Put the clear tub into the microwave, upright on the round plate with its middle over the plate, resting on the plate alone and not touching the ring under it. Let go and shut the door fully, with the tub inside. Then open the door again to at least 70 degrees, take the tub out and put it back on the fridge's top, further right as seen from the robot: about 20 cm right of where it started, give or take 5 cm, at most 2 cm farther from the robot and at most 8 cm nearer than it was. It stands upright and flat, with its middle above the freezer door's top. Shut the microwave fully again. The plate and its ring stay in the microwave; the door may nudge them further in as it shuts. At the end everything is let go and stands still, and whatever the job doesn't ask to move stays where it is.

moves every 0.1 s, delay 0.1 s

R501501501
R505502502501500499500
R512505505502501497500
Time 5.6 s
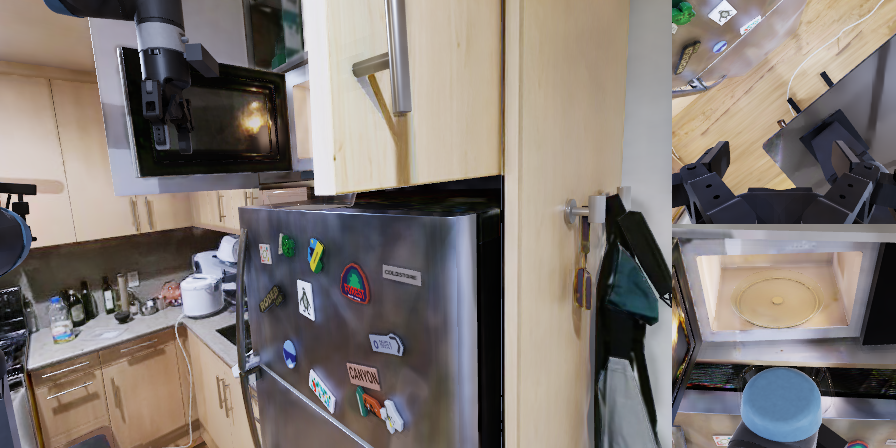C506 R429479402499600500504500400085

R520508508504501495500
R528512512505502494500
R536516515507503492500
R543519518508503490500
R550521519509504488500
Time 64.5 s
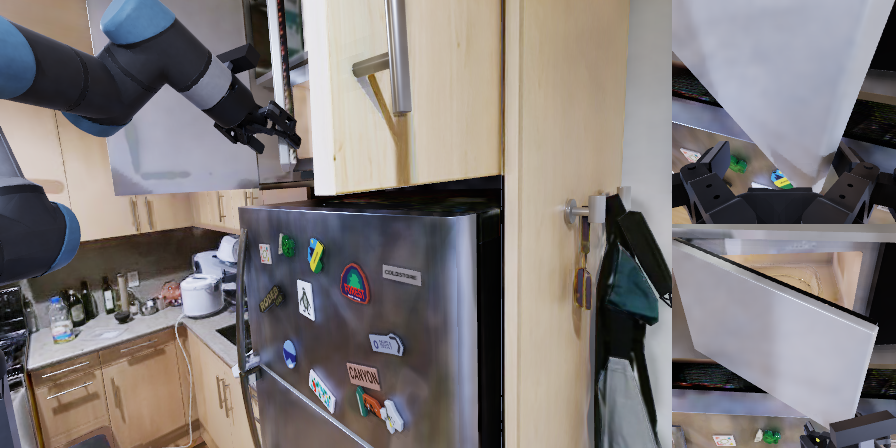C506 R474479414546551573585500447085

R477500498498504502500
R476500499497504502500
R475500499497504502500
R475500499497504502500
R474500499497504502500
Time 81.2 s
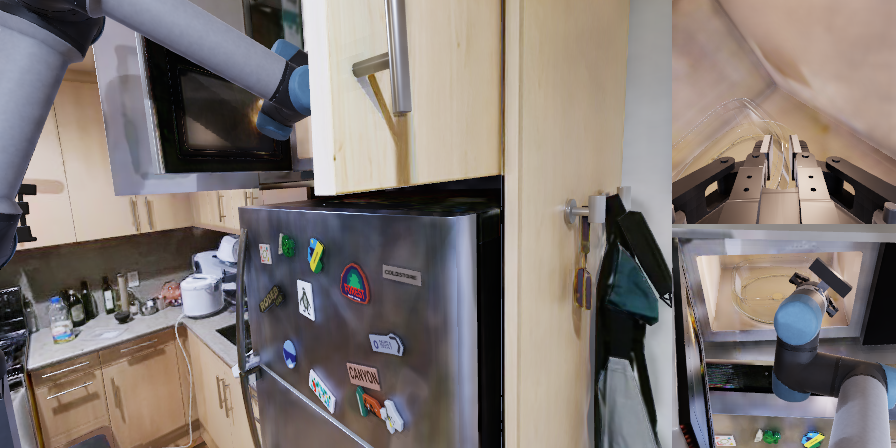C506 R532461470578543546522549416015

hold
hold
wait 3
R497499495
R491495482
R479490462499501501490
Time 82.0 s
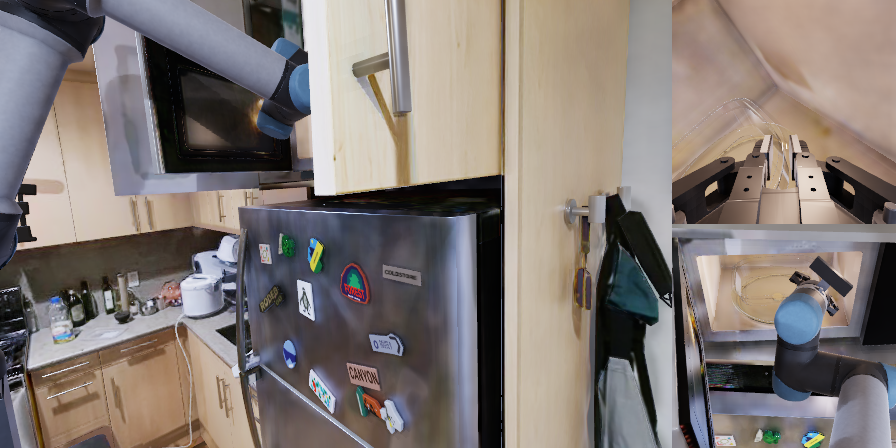C506 R532460470578543546522549416015

R465486440
R449485420499501502490
R433488406499502502490
R419494400499502503490
R434498422
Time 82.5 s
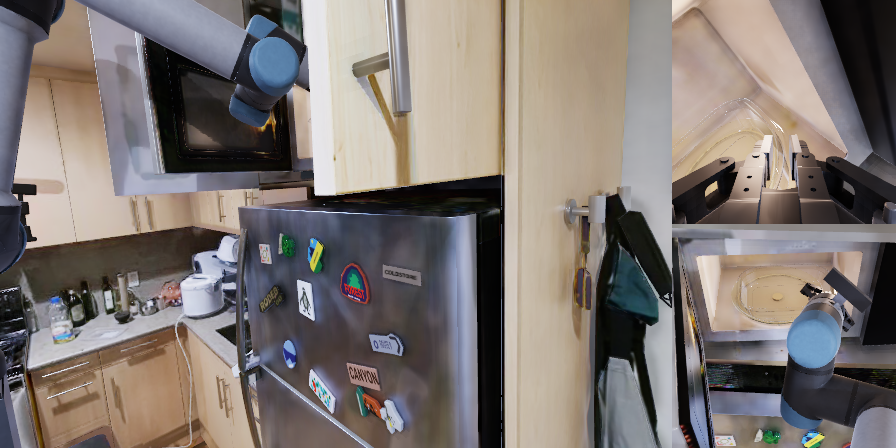C506 R519455448578544544521549415015

R428505426
R426512432
R424518436500501502490
R428521444
R442519458
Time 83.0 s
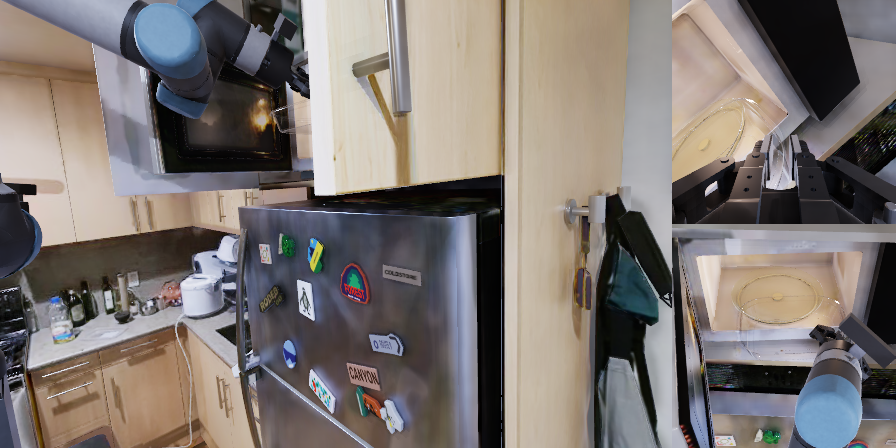C506 R498457426578545543519549415015

R461515473
R476511485
R487507492
R493505496
R497504498
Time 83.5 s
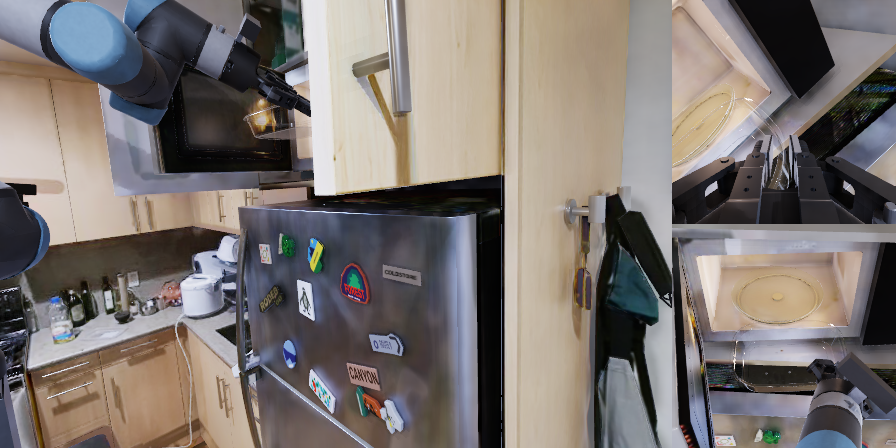C506 R488460420578545543518549415015

R498504499
R499503500
R499502500
hold
hold
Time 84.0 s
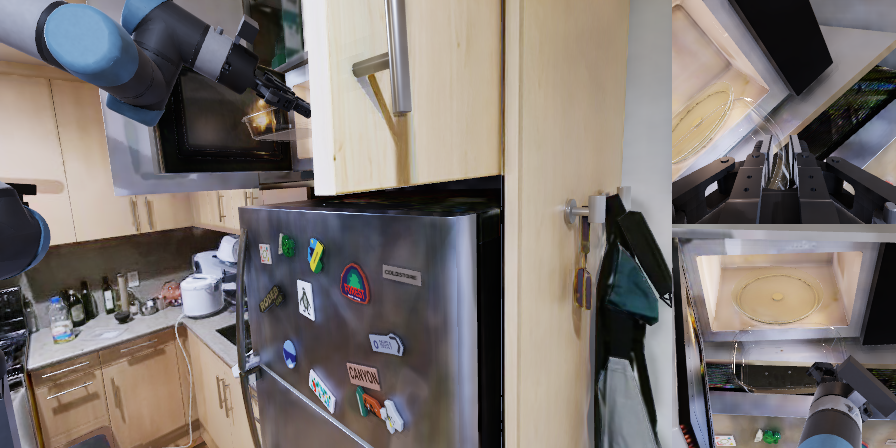C506 R488461419578546543518549415015

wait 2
R510509494500501500490
R533532475500502500490
R559564446499504500490
R578595414499505500490
R565583423500505500490
R561593406500505499490
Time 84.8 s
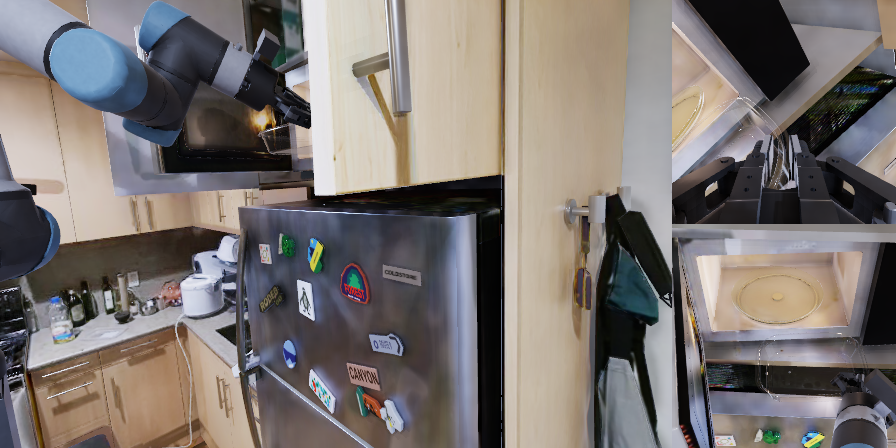C506 R502476406579546540515549414015

R540568429500504499490
R533570423500504499490
R523559434500503499490
R515544451
R509529468
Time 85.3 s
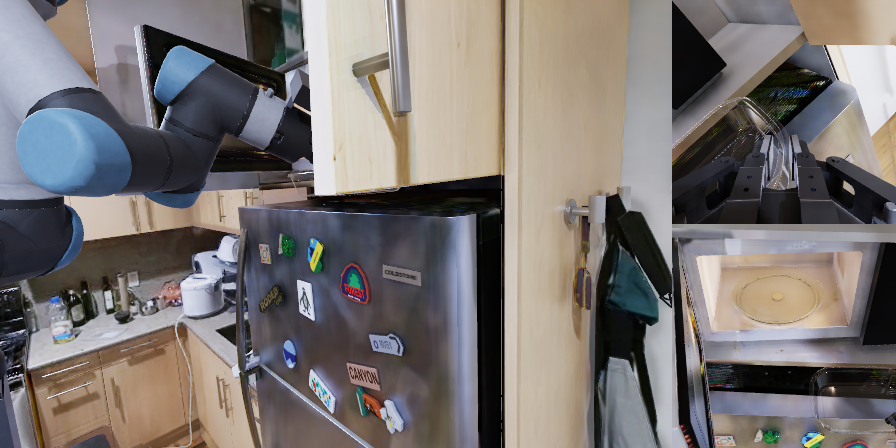C506 R514497384581545537512549413015

R504516482
R502508491
R501504496
R501503498
R501502499
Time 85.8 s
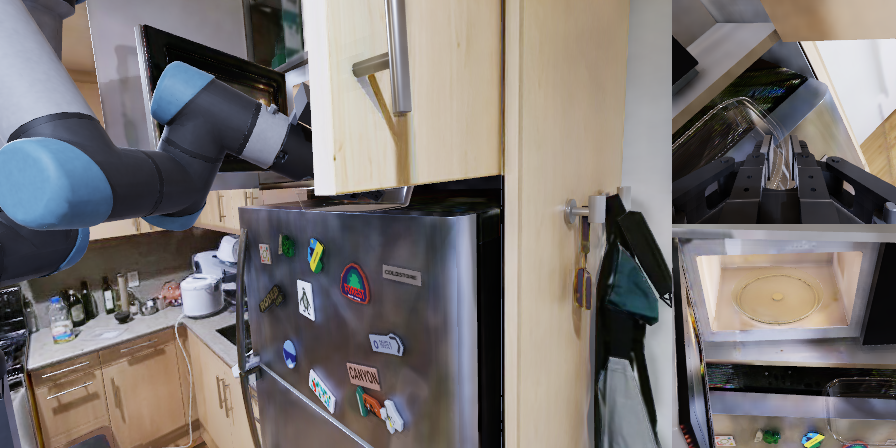C506 R515500380581545537512549413015

hold
hold
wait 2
R505500505
R515504514
R521505519
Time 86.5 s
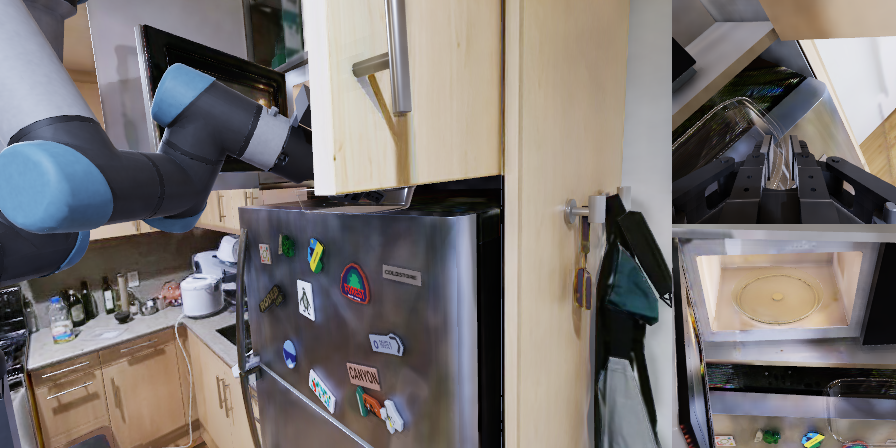C506 R516501380581545537512549413015

R519505517
R514503512
R508502507
R504500504
R502500502
